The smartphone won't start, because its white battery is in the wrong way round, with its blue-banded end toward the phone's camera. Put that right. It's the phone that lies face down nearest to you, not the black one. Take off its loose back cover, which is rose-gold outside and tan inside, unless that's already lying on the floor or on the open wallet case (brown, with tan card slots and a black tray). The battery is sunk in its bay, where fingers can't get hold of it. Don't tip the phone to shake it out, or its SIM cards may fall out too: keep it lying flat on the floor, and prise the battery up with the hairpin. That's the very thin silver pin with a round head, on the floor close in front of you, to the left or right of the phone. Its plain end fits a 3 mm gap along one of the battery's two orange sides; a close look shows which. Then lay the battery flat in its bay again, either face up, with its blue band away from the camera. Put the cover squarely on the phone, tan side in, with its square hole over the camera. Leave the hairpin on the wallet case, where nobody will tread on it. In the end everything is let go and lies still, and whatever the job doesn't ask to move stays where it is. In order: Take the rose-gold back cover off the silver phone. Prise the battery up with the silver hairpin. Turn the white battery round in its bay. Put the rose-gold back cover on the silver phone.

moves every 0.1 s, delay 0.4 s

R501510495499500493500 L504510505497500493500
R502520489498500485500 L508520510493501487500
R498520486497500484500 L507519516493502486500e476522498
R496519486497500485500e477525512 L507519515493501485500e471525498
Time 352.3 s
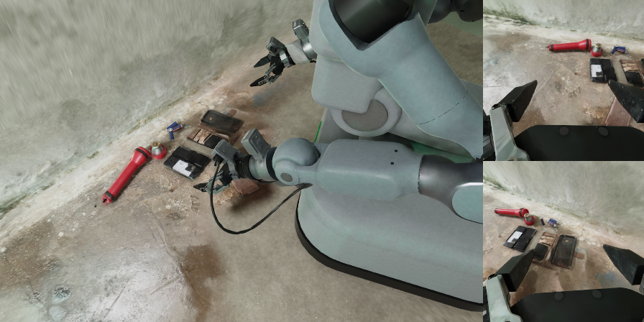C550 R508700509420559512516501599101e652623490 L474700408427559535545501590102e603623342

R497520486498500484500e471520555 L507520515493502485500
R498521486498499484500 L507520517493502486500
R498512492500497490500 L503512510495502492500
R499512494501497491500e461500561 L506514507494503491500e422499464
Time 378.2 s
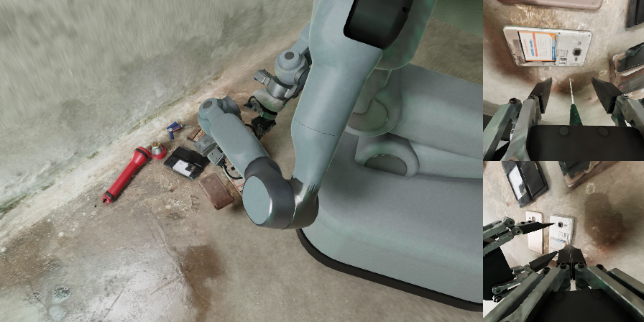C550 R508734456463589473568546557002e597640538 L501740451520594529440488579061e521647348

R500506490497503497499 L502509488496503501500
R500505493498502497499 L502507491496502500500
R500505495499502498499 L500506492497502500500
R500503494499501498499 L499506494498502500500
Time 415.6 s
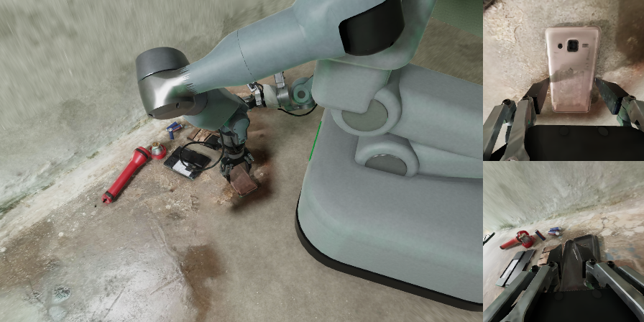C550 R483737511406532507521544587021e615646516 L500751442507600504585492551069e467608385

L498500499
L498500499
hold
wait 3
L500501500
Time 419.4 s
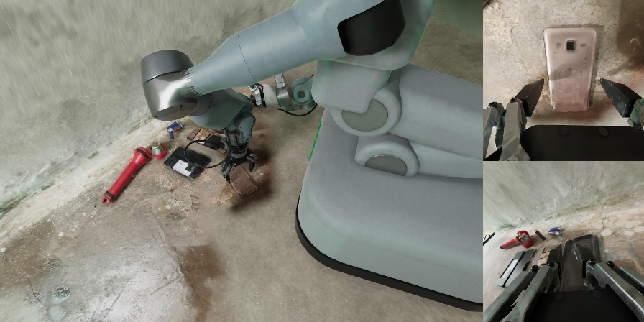C550 R483737511406532507521544587021e615646516 L500753443503600501586497552084e469611386

L502468503
L502481502e497493491
L501493502e500500494
hold
hold
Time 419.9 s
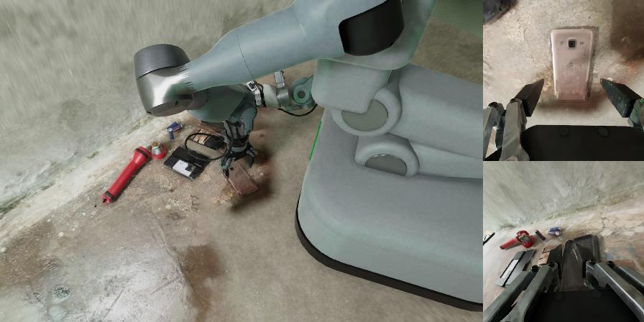C550 R483737511406532507521544587021e615646516 L500745442501600499585500552084e467607385

hold
hold
hold
hold
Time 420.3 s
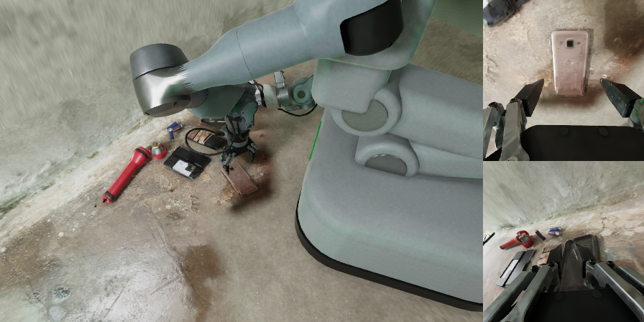C550 R483737511406532507521544587021e615646516 L500741442501600499585500552084e466605383

hold
hold
hold
hold
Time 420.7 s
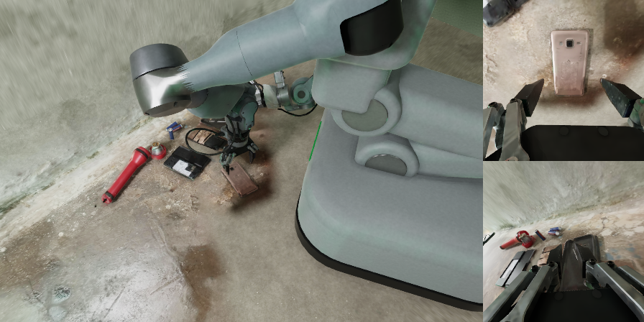C550 R483737511406532507521544587021e615646516 L500741442501600499586499552084e466605383

hold
hold
hold
hold
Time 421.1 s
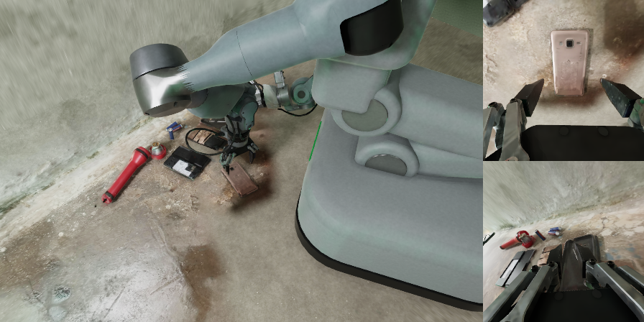C550 R483737511406532507521544587021e615646516 L500741442501600499586499552084e466605383

done
